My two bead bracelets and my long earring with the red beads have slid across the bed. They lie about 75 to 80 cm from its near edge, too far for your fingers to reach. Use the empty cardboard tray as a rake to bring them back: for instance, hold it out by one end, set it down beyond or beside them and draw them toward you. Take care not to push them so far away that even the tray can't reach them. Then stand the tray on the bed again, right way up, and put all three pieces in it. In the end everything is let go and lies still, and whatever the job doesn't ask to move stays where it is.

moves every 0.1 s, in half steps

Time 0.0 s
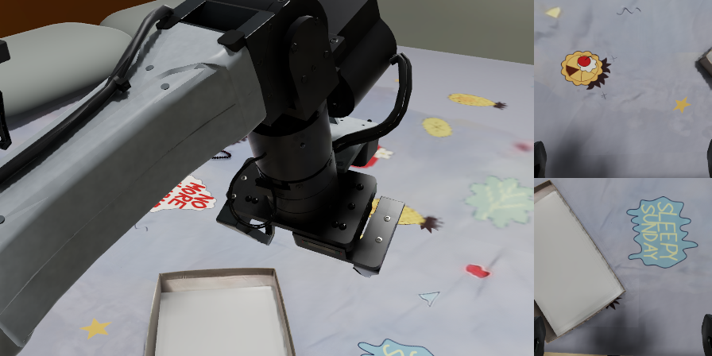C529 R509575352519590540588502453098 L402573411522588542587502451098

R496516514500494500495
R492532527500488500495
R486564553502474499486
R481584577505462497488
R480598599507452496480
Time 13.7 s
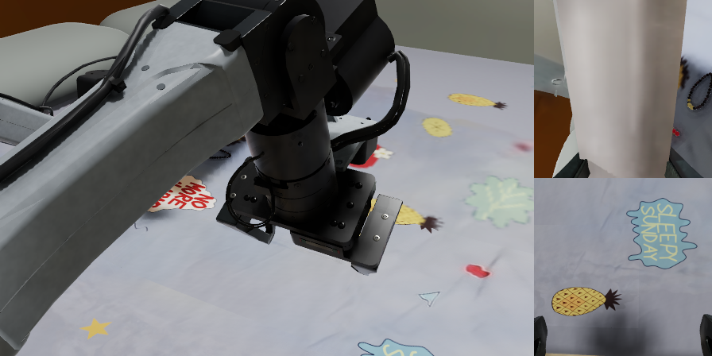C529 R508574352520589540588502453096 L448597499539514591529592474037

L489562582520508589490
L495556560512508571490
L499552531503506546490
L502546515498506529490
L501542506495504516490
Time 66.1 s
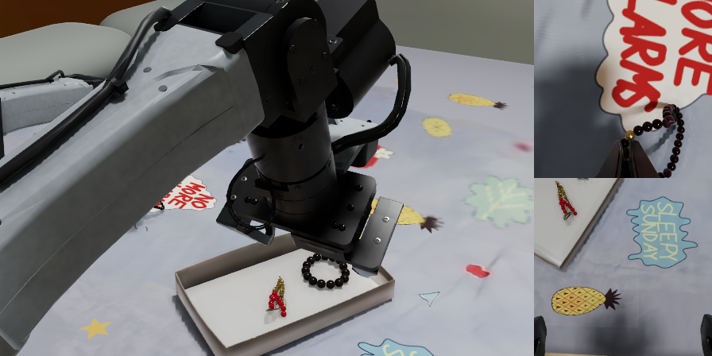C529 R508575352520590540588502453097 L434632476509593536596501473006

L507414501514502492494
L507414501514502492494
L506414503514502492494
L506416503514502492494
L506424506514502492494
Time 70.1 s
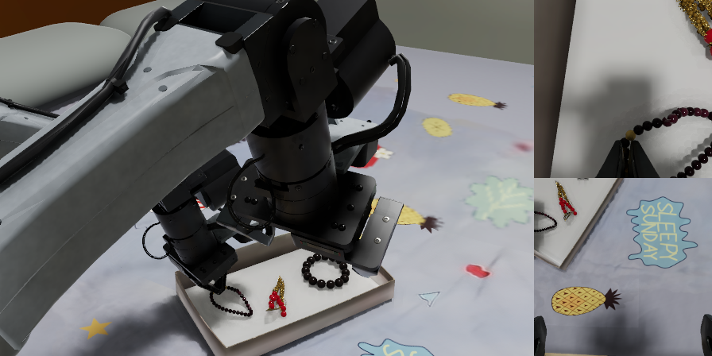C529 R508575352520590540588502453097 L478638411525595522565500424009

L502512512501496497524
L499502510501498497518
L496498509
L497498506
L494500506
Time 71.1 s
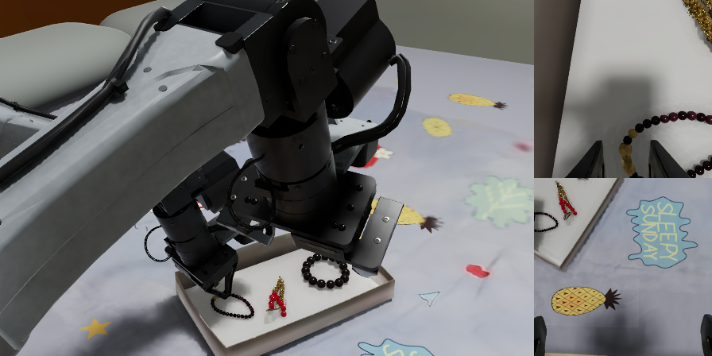C529 R508575352520590540588502453097 L478639412525594522566500425029

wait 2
L500496500
L500496500
hold
L500496500
L500496500
L500496500
L497474499503500496500
L495450496504500495500
L478406498507496492509
L466368501509494488509
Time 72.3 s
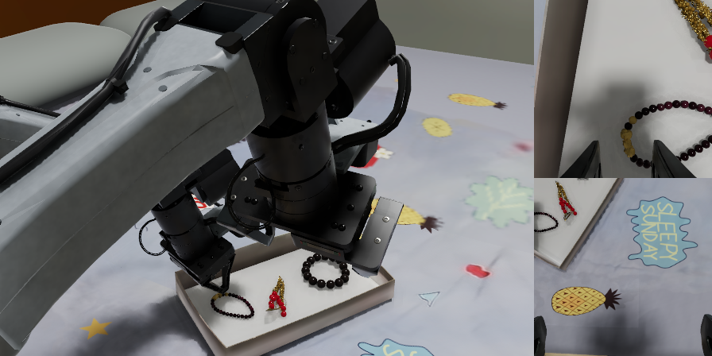C529 R508575352520590540588502453097 L477633412527593524566500425035

L429362521508486489534
L397378542504480495530
L385416548500476500538
L389446544496478505523
L422466525495488507521
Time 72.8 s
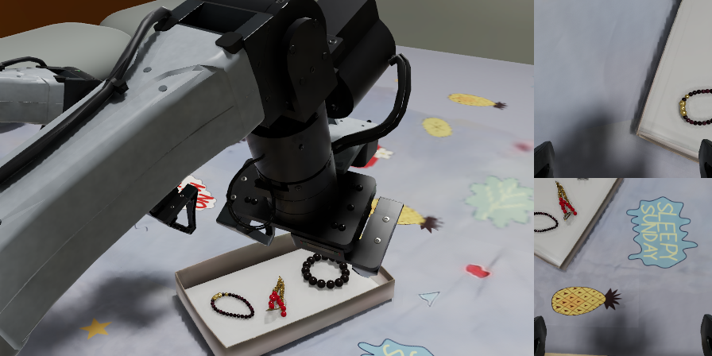C529 R508575352520590540588502453097 L458612422528590532577499436090

L445476512497494506509
L473482501497500504505
L492478498
L499478498
L503478501
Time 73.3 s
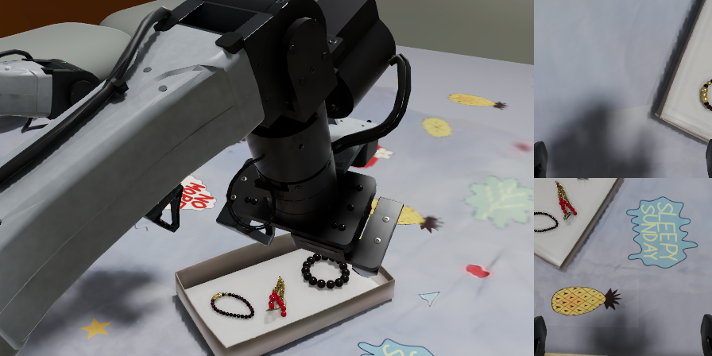C529 R508575352520590540588502453097 L453612423524592530579500438097

L505478502
L505478502
L504478503
L504484503
L503490501
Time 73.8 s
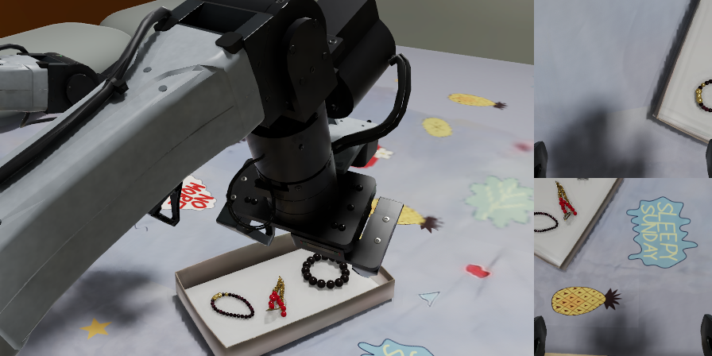C529 R508575352520590540588502453097 L453609423525591531578500437097

hold
hold
L500504500
hold
hold
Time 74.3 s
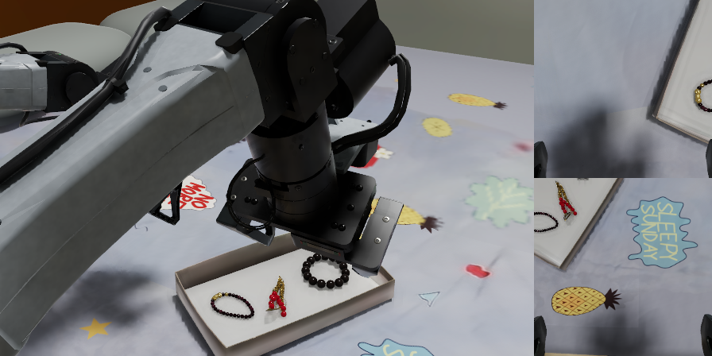C529 R508575352520590540588502453097 L453608423526591531578500437097

hold
hold
hold
hold
hold
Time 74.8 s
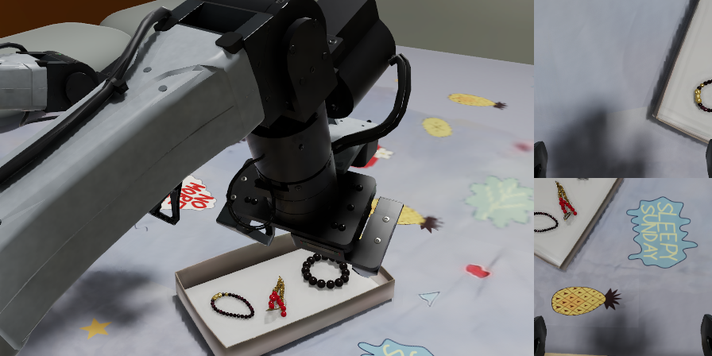C529 R508575352520590540588502453097 L453608423526591531578500437097

hold
hold
hold
hold
hold
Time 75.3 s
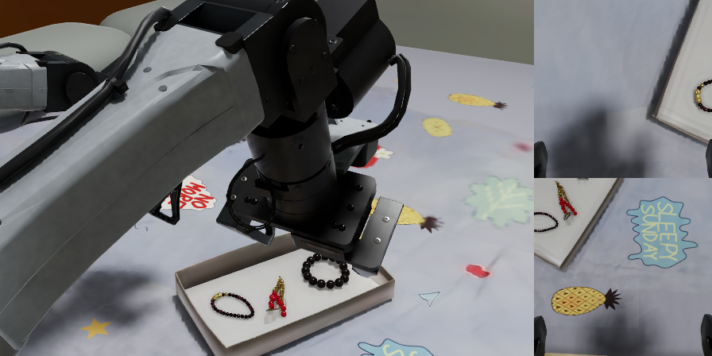C529 R508575352520590540588502453097 L453608423526591531578500437097

done
